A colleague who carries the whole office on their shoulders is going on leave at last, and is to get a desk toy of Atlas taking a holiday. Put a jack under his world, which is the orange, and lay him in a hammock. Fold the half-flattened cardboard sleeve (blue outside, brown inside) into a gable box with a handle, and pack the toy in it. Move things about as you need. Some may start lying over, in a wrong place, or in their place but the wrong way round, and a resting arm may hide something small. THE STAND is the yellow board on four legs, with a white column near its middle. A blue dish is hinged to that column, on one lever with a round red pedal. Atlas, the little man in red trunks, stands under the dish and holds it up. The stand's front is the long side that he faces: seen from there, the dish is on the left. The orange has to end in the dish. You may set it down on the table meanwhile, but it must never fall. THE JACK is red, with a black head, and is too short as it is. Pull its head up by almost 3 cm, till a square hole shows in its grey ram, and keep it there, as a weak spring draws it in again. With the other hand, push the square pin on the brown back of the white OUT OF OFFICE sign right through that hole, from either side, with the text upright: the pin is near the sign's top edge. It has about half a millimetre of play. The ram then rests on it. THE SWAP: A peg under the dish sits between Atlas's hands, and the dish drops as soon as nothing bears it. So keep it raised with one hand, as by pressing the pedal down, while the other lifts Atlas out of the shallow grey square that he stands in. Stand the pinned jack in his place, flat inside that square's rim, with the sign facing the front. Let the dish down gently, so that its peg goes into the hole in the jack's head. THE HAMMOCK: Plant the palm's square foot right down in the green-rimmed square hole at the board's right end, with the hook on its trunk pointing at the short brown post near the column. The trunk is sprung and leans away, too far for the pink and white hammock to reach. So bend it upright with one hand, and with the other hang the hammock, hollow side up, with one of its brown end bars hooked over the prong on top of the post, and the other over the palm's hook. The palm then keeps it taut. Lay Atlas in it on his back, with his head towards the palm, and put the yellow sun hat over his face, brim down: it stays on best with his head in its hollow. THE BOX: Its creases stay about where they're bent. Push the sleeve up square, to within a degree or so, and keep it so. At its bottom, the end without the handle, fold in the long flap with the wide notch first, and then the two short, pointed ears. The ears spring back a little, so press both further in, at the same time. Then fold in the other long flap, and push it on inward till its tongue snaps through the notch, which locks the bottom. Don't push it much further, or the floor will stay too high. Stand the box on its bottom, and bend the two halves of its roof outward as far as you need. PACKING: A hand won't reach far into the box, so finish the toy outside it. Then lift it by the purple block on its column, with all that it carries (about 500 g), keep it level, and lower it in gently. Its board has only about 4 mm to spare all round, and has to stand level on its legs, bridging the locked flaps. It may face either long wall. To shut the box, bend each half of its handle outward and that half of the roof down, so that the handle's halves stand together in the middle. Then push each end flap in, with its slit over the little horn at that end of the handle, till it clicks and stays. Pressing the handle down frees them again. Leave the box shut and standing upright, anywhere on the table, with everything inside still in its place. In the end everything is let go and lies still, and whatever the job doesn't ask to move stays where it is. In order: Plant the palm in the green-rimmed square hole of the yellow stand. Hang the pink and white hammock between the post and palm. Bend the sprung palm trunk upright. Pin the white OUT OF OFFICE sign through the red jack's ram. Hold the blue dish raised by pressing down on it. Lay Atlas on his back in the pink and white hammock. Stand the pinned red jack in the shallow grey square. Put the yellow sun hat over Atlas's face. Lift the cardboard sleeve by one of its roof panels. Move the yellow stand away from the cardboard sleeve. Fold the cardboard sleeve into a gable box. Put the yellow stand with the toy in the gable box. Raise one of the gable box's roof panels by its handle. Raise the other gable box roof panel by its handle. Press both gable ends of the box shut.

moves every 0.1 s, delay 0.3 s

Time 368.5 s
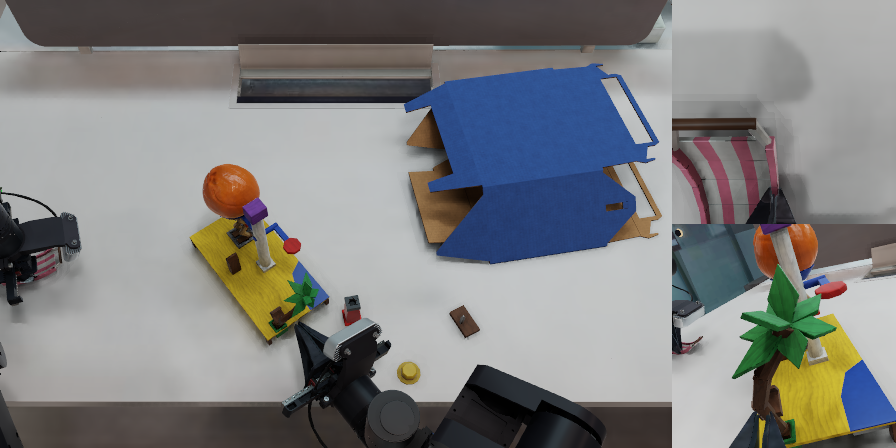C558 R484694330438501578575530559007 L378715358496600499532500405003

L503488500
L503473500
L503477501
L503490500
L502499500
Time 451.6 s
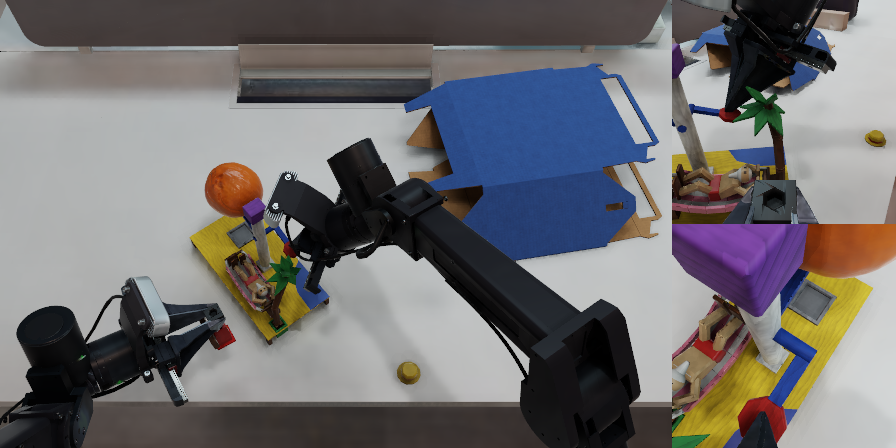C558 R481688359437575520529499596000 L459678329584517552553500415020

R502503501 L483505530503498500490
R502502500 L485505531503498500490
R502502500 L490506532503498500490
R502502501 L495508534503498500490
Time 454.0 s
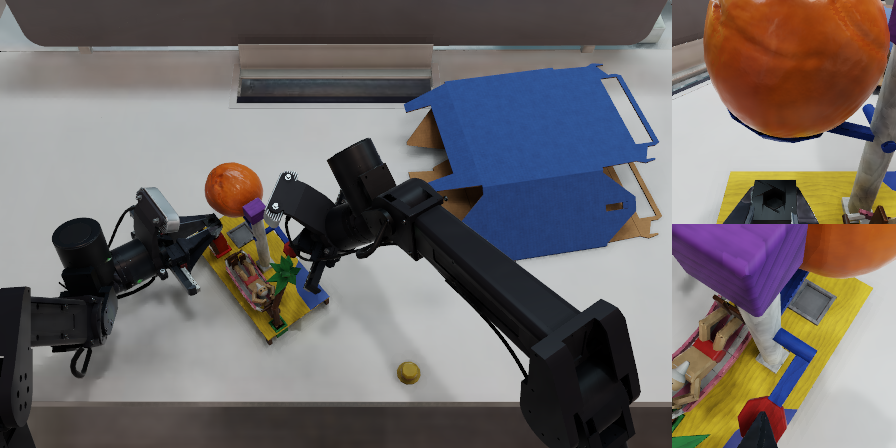C558 R481688359437575520529499596000 L453689369577517561562501422020

R502503500 L500498501
R502502501 L500498501
R502502501 L500498501
R502503500 L500498501
R501503500 L500498501
R502502501 L500498501
R502502500
R502502500
R502503500
R502502501
R502502501
R502503500 L506501505
R502503500 L511501509
R501502500 L512501510
R501502500 L510501508
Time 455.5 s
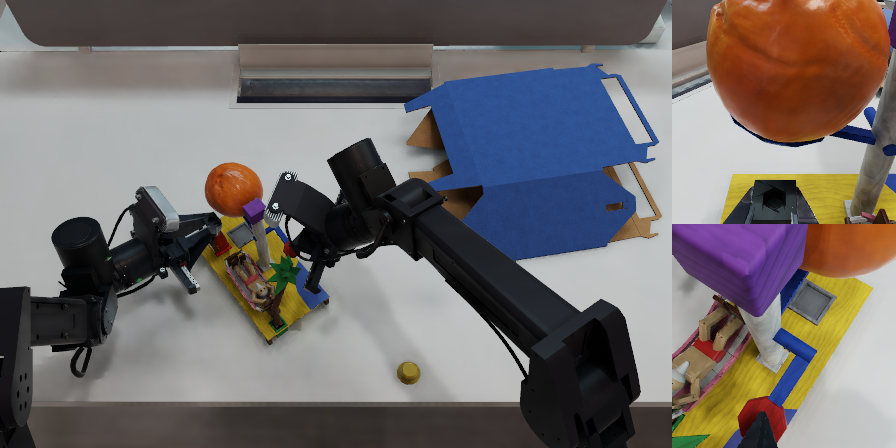C558 R481688359437575520529499596000 L453688370577516562562502422020

R502503500 L505501505
R502502500 L503502504499498500490
R501502500 L504503504
R502503500 L505502505
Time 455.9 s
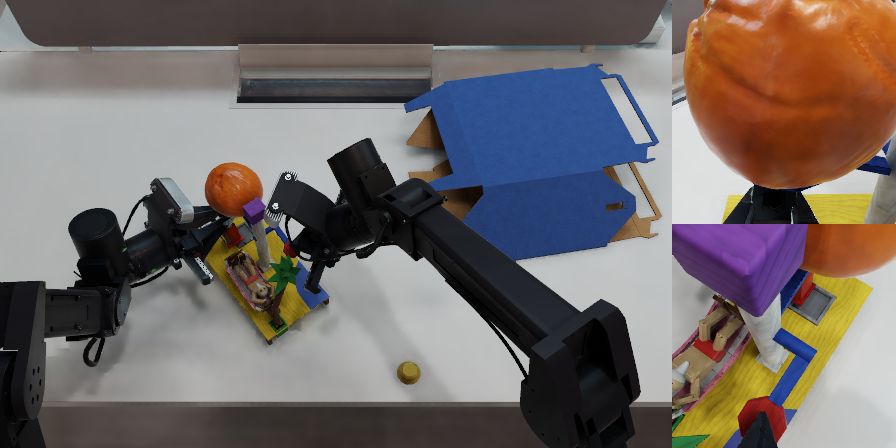C558 R481688359437575520529499596000 L458688373577516561562503421020

R502503500 L506500505
R502502501 L505500505
R502503501 L504501504
R502503500 L502502502
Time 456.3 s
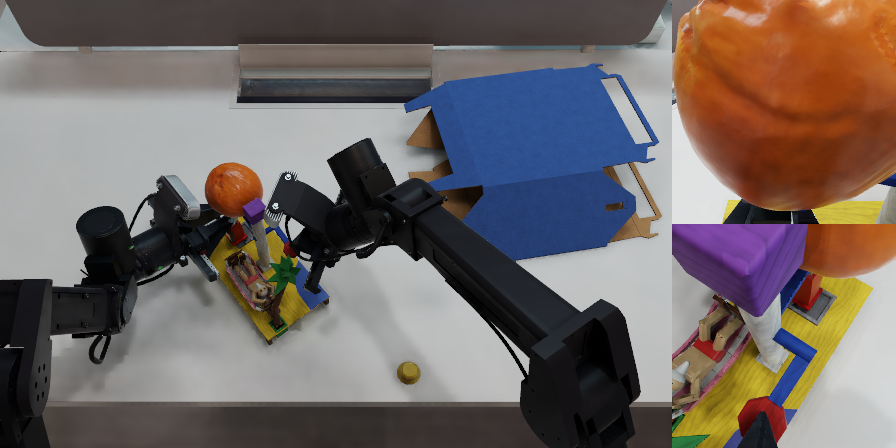C558 R481688359437575520529499596000 L459689375577516562563502422020

R502502500
R502503500
R502503500
R502502501
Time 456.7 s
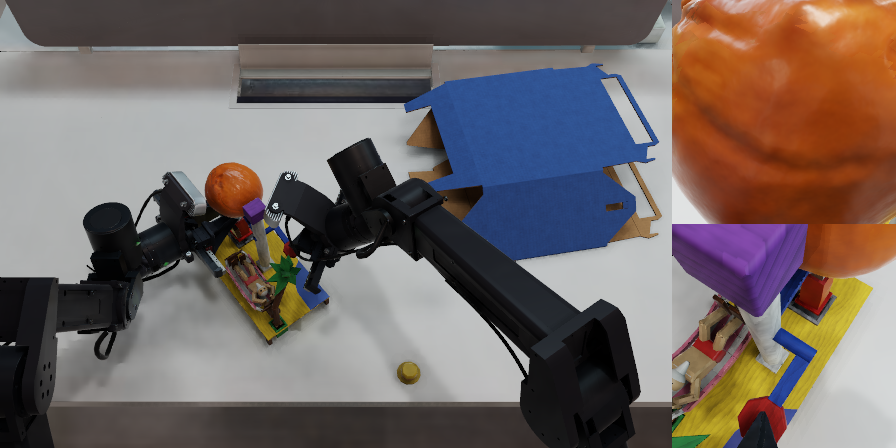C558 R481688359437575520529499596000 L461688376577516562563503422020

R502502500
R502502500
R502503501
R502503500
R502502500
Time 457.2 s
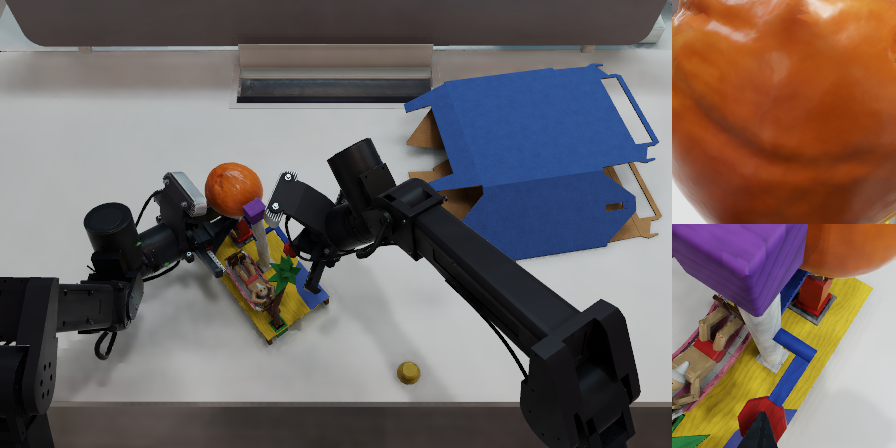C558 R481688359437575520529499596000 L461689376576516562563502422020

R502502501
R502503500
R502502500
R502502501
R502503500 L501501500499500500490
R502502500
R502502501
R501503500 L500502500
R502503500 L500504500
R502502501 L500505500
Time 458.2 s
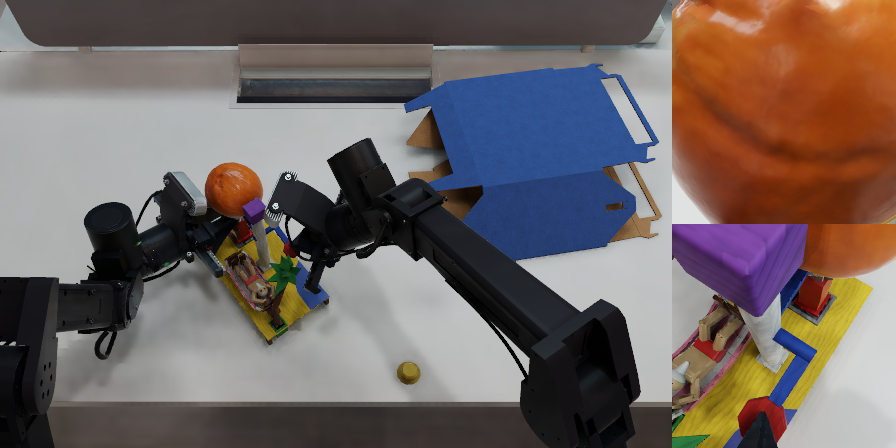C558 R481688359437575520529499596000 L461689376576517562563501422020

R502502500 L500504500
R502503500 L500502500
R502502500
R502502501 L500502500500500500514
